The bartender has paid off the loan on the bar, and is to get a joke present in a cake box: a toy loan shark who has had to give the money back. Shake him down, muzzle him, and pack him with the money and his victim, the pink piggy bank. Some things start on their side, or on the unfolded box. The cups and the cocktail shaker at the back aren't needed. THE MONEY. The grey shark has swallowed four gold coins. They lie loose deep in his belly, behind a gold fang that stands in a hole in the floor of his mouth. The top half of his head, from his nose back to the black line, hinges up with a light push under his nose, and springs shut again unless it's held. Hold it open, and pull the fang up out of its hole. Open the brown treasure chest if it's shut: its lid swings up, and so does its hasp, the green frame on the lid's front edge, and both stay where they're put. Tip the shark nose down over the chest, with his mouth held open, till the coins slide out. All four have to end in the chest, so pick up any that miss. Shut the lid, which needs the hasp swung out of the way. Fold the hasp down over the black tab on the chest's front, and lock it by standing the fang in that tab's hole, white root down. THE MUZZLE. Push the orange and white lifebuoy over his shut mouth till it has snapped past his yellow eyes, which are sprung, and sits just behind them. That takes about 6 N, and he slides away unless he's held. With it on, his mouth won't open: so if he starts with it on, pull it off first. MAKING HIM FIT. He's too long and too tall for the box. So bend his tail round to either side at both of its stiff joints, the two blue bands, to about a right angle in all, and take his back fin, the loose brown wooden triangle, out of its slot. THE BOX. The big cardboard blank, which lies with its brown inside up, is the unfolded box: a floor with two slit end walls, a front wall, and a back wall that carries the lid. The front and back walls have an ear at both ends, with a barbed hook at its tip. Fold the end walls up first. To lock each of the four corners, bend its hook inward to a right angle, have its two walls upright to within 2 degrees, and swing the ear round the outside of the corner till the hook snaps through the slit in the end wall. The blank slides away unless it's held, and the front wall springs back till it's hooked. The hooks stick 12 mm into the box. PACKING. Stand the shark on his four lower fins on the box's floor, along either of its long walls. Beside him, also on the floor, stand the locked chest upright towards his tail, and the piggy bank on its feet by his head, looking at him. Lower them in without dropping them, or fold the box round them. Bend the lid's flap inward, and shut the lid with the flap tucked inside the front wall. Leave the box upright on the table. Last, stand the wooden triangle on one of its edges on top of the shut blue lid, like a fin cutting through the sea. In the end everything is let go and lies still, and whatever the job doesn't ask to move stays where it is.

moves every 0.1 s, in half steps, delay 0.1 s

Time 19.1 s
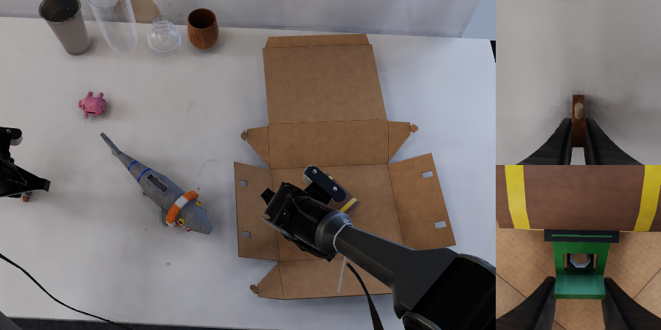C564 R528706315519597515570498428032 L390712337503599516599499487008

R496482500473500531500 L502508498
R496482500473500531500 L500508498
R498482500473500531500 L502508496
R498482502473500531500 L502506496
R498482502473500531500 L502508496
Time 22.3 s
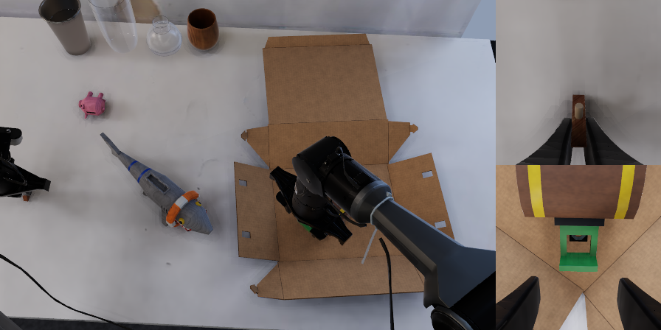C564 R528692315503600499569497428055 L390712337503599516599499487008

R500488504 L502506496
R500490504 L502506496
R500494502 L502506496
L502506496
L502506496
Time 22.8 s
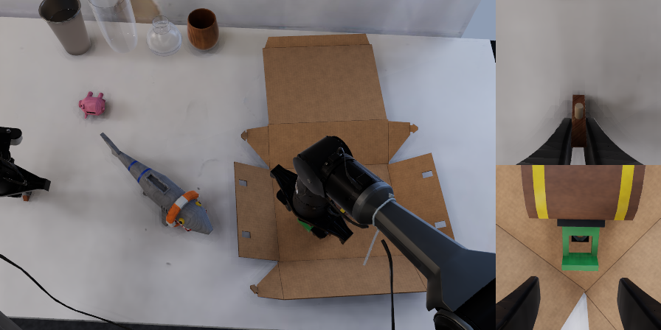C564 R528691315503600501569499428055 L390712337503599517599499487008

L502506496
L502506496
R508502502502484504540 L502506496498500500530
R516504503506470506540 L502506496498500500531
R520508503508458506526 L500502498498500500519
R522510505510456508507 L498492504
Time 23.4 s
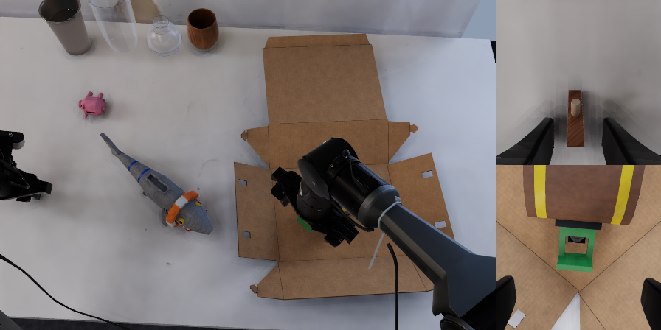C564 R529690314502600502576500435092 L391714336504599514599498487036

R520510507512454509500 L496468502
R520510507512454509500 L496448500
R520510507512454507500 L496422494
R518510505514456507500 L494400494
R510508506510470506500 L492416498
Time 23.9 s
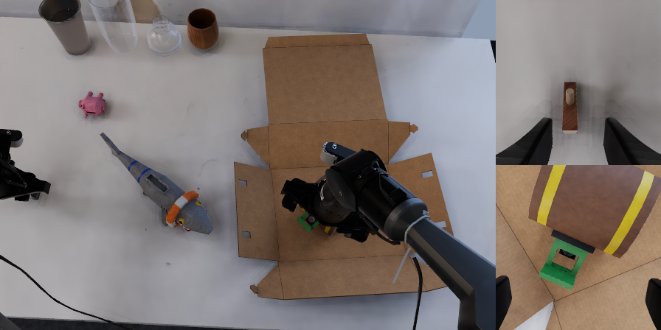C564 R535691315496599509593507463096 L391709335505599514599497486037

R512508505512470503500 L492444500
R514508507514466503500 L492468502
R520510507516458503500 L492474504
R520510507518456503500 L492474504504500504500
R518508507518460503500 L522470505504488502540
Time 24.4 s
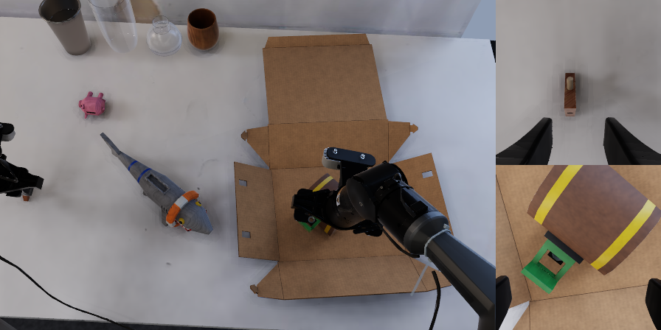C564 R539692316491598517599510492096 L391703334505599513599497486037

R514508507516464501500 L552464506502476500540
R512506509514470501500 L564464505500470498536
R512506507514470501500 L574468503498468498517
R514506507514470503500 L578468501496466496506
R512506507514472503500 L572468499496468498500
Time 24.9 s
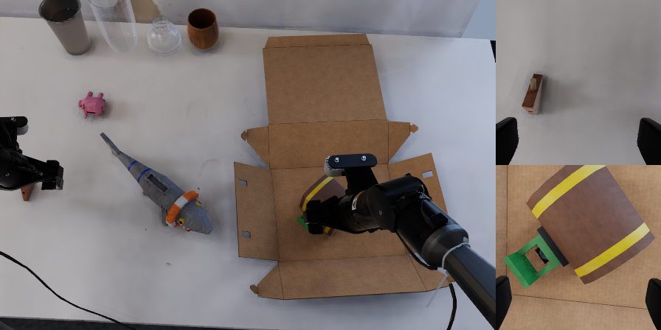C564 R542693316487597522598510514096 L402700335504599513600496503087

R512506507514472501500 L574468499496466496500
R512506507516470501500 L578470499498464498500
R512504507514472501500 L572472497498466498500
R514504509516472503500 L574472497498466498500
R514504509516472503500 L578474499496464498500
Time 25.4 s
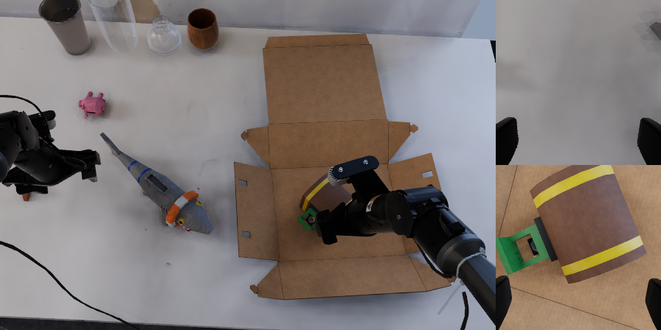C564 R545693316481595526593508536096 L418698335504599510596494526087

R514504507516474501500 L572474499498466498500
R514504507516472501500 L574472503500466498500
R516504507516472501500 L576472507500464498500
R516504509514474501500 L572474509500466498500
R516504509516474501500 L574476509500466498500
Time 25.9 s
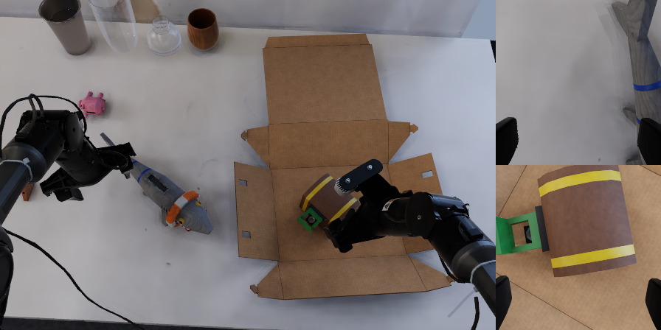C564 R548694317475592529583505555096 L435696334503600506587494548087

R516504507516474501500 L572482507498466500500
R516506505514474499500 L568484505498468500500
R512504505510484500500 L544484506500478500500
R506504506506494500500 L536484506500480500500
R502506502 L532484507500482500500
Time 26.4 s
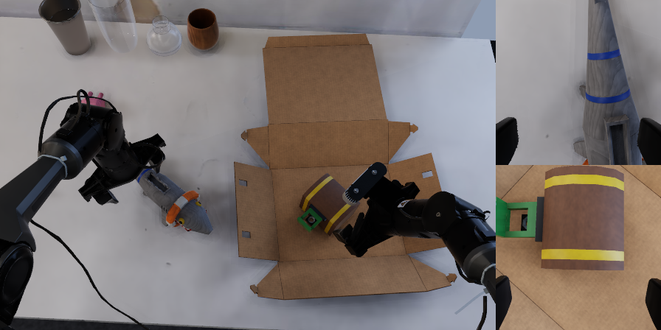C564 R551694318469590532571500570096 L449696334503600504575495566087

R502506500 L534484506500484500500
R502506500 L530484505500486500500
R502506502 L524484505502488502500
R502506502 L518484505502490502500
R502504502 L516484507502492502500
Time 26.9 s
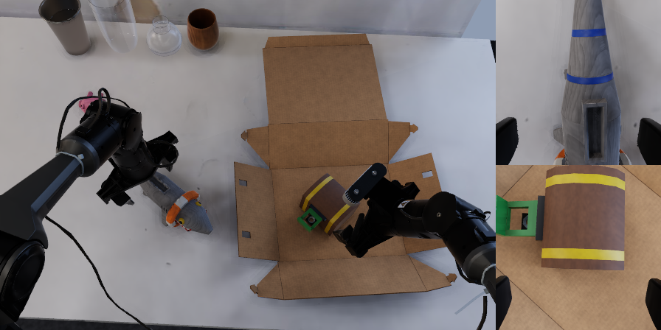C564 R551694317469590532571500570096 L455696334503600503569496572087

R502504502 L516484507502492500500
R502504502 L516482507502492500500
R502504502 L512482505502494500500
R502504502 L508484506
R502504504 L504484506
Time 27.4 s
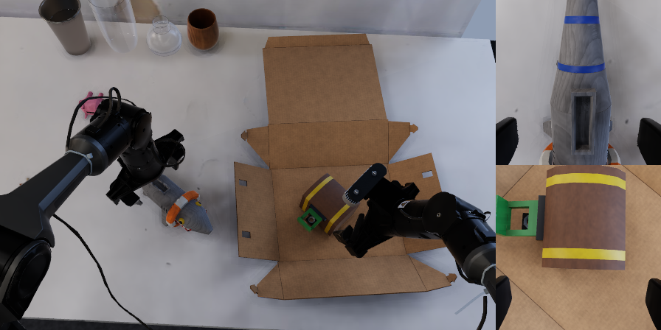C564 R550694317469590531572500570096 L458696334503600502565496576087

R504502504 L502484506
R504502504 L502482506
L502482506
L502482506
L502484506
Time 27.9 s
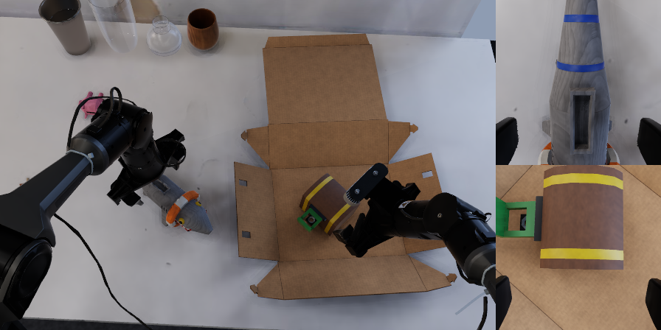C564 R551694318469589532572500569096 L458696334503600502565496576087

L500484504
L500486504
L500488504
L500488504
L500488504
L500488504
L500488504
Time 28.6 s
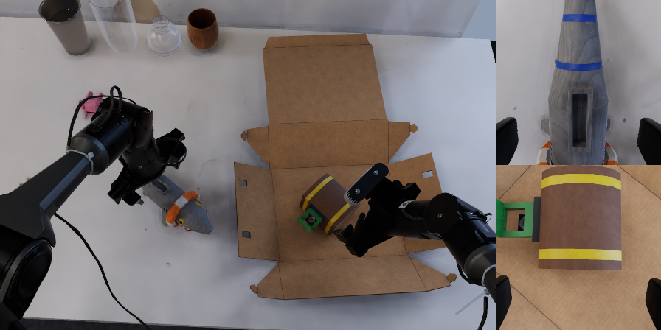C564 R551694318469589533572500569096 L458695335503600502565496576087

L500490502
L498492502
L498494502
L500494502
L500494502
L500494500
L500496500
L500496500
L498494500
L498494500
L498496500
R492520508 L498516502498500502500
R485542517500502502500 L496536502494500502500
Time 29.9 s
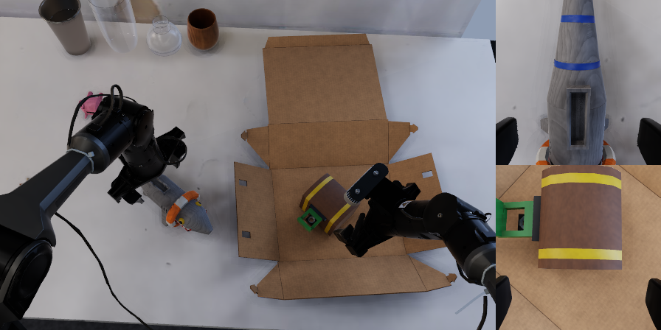C564 R551695318469589532573500569096 L458695335503600503565496576087

R479558523 L496552502494500502500
R475558523 L498560502
R483538517 L498544502
R485532515 L498540502
R485530513 L498538500
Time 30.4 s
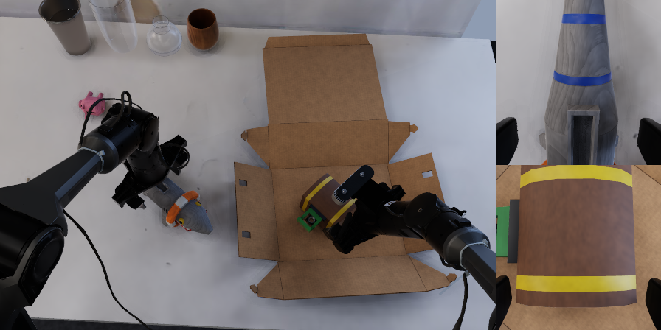C564 R548706322469589533574501568096 L458703335501600499565500576087

R484530511 L498536500
R486518507 L500526500
R492506502 L500516498
R494500498500498500461 L500510498500500500460
R494500498500498500461 L500508498500500500460
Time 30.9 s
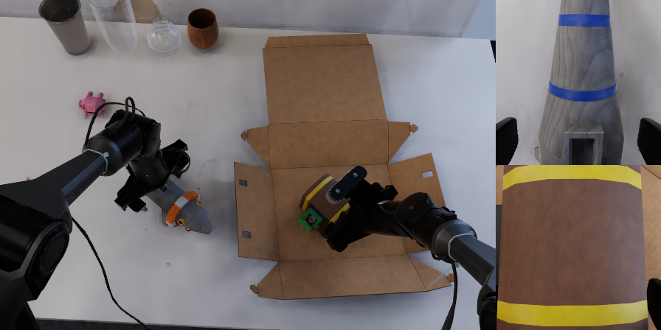C564 R547709324469589533574501567081 L458707335501600499565500576073

R494500498500498500477 L500508498500500500465
R496500498500498500488 L498508498500502500484
R496500498500498500488 L498508496500502500485
R496498498500498500488 L498508496500502500485
R496500498 L498508496500500500485
R496500498 L498508496
R494500498 L498508496
R494498498 L498508496
R494498498 L498508498
R496476498 L498486496
R496454500 L498462496
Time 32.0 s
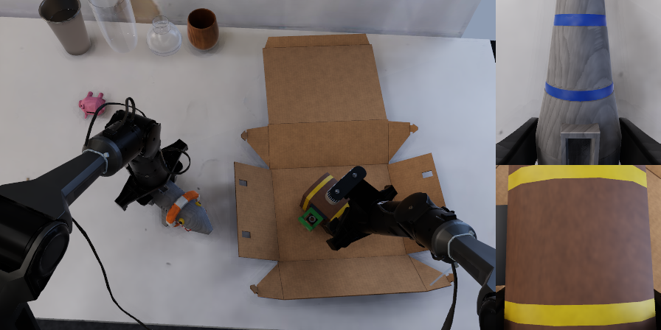C564 R547709324469589533574501567071 L458707335501600500565500576053

R496458500 L498466496
R492464504 L500470500
R492474508506496502490 L502470506
R492478508506498502490 L505470512506500496490
R492478510506498502490 L505470512506500496490
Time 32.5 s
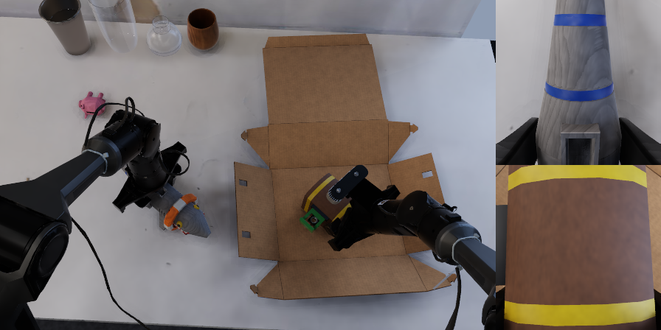C564 R547707322470590531574501567071 L457707333500600497565503576053

R492478508506498502490 L505470512506500496490
R492480508506498502490 L505470512506500498490
R492480508 L505470512506500498490
R492480508 L505470512506500496490
R492480508 L505472512506500496490
R492480508 L505472514506500496490
R492480508 L505472514508500498490
R492480508 L505472514508500498490
R492484508 L505472512506500496490
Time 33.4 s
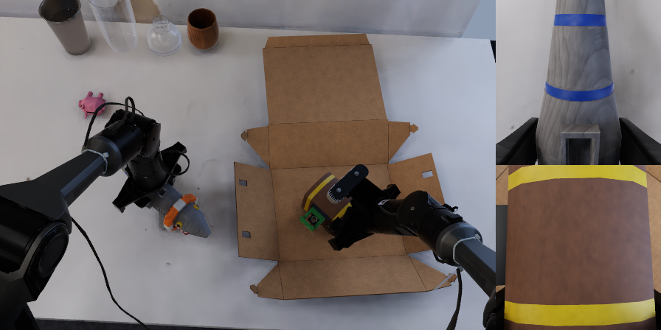C564 R547706323470590532574501567071 L457707333499600496565503576053

R494488506 L507472512506500496490
R496494504 L507472512506500496490
R498496502 L505472514508500496490
R498496502 L505472514508500498490
R498496502 L505472514506500498490
R498496502 L505472514506500496490
R498496502 L505472512506500496490
L505472512506500496490
L505472512506500498490
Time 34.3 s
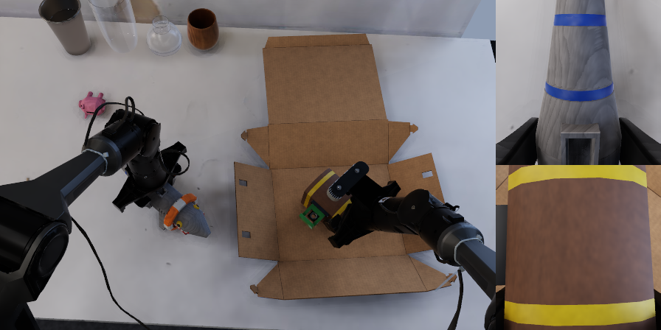C564 R546704324469589534574500568071 L457707333499600497565503576053

L505472512506500498490
L505472512506500496490
L505472512506500496490
R476482509 L498466494508494490490
R455464516 L489458476509490484490
R439452523 L482454463509486478490
R455462516 L487462473507488480490
R451468518 L489462474509486478490
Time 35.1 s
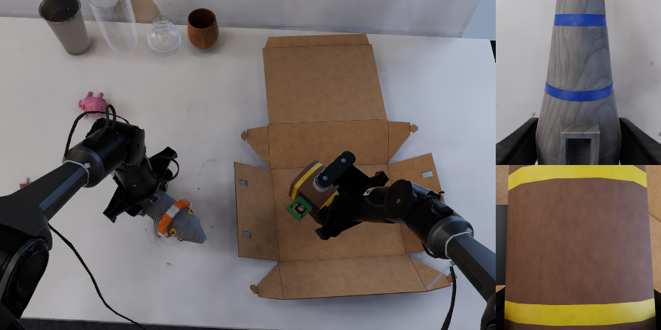C564 R537698326469589533573500569071 L454703326506600497560499580053

R443470521 L489460470511486477490
R433468527 L484456465511484475490
R449480520 L491462476509488480490
R447492522 L491464474509486480490
R437500527 L487462471511484477490
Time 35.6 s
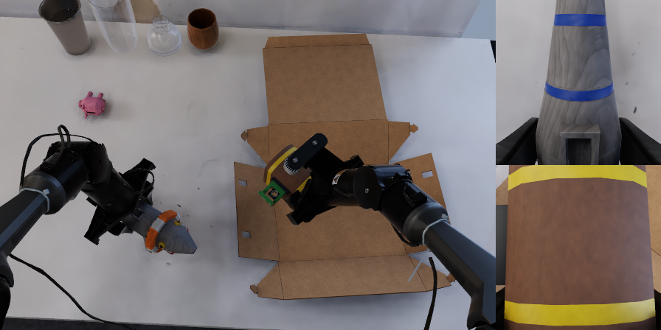C564 R526692330469589533573500569071 L450699318517599499553491585053

R425500531500502500490 L484458463511482473490
R441500525 L489464474509488480490
R441500525 L491464474509488480490
R435502529502502502490 L489462468509486478490
R425502533 L486460457507484474490
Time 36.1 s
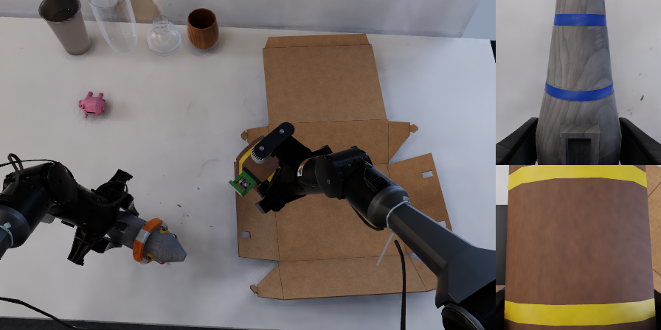C564 R512691335469589532573501568071 L445695310530595507540481589053

R441502527 L493466466505488480490
R439500527 L493464466507488480490
R433500529 L488462464507488478490
R423500533 L486460457507486474490
R441500527 L495466466507490478490
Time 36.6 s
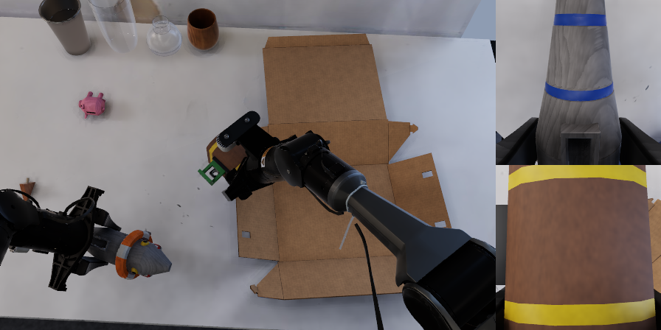C564 R499691340469589533573501568071 L441691302539591512529476593053

R439506525 L505472484505496486490
R433512527502502502490 L510478500506500492490
R423514533 L510480506506500494490
R443510527 L510480506506500494490
R445520524 L510482506506500494490
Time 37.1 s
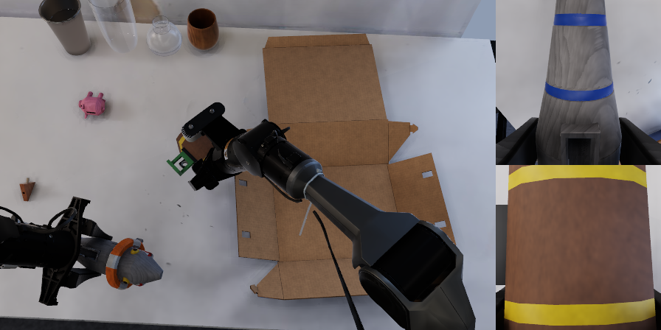C564 R485694345469589533574501567071 L439689298543589514525474593053

R439532525 L510482506506500494490
R437538531 L510482506506500492490
R451532524 L510482506504500492490
R461530518 L512482505504500494490
R467528515 L512482505504500494490
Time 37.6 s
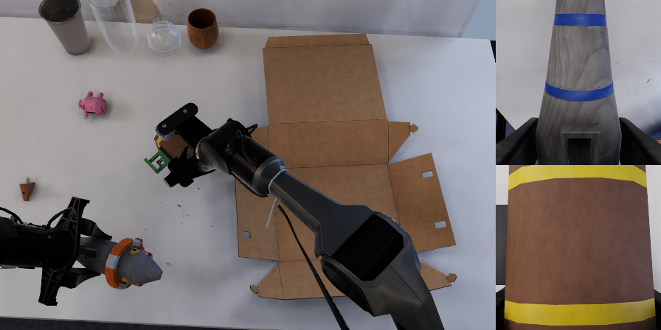C564 R473701349470590532574501567071 L439689298544589514525473593053

R471526515 L510482508504498494490
R475524515 L510482506504500494490
R479520515 L510482506504500494490
R487516513506500504490 L510482506504500494490
R492512510506500504490 L510482506504498494490
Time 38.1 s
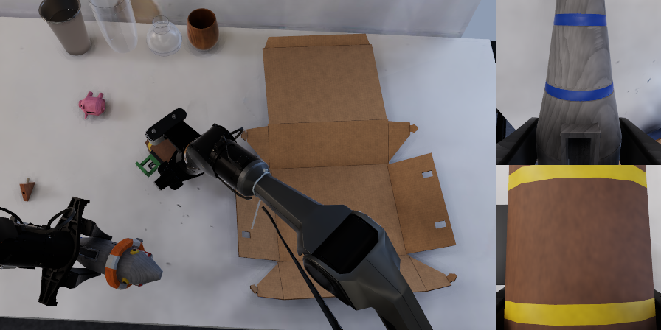C564 R469708350470590532574501567071 L439689298544589514525473593053

R494512510506500504490 L510482508504498494490
R492514510506500504490 L508484508504500494490
R494518508 L506486508504498496490
R494516506 L506486508
R494510508 L506486508
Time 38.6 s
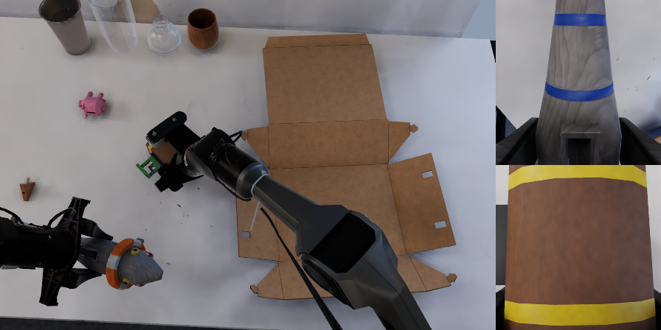C564 R468710350470590533574501567071 L440689298544588514525473593053

R494504508 L506486508
R496504506 L506486508
R496504506 L506488506
R496504506 L504488506
R496504506 L504488506
R496504506 L504488506
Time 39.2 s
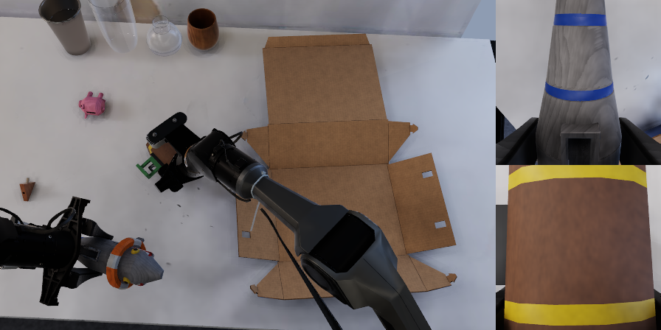C564 R468710350469589533574501567071 L440688298545588515524472593053

R496502504 L504488506
R498504504 L504488506
R498504502 L504490506
R498504502 L502494504
R498504502
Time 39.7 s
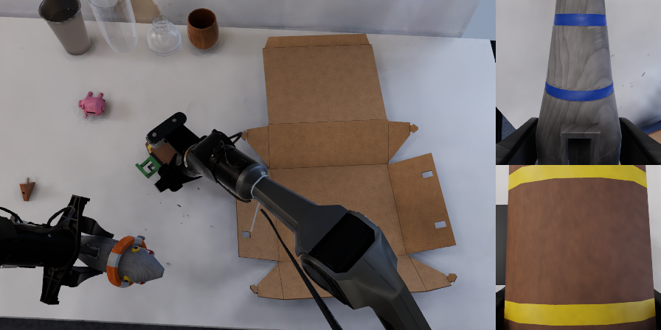C564 R468710351469589534574500567071 L440687298545588515524471593053

R498502502
R498502502
R500504502
hold
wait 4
R500502500500500500524
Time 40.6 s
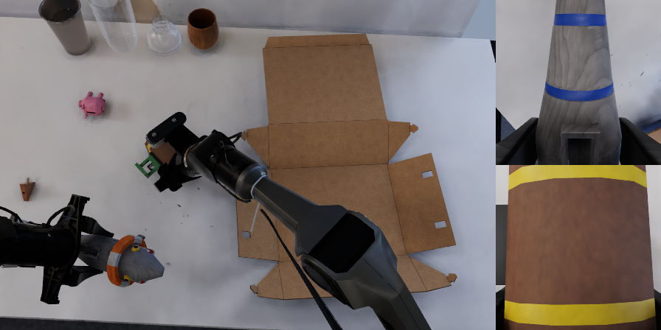C564 R468710351468588535574500567071 L441687298546588516523471593053

R500502500498500500524
R502504500498500498515
R504504498
R504506498
R506506496
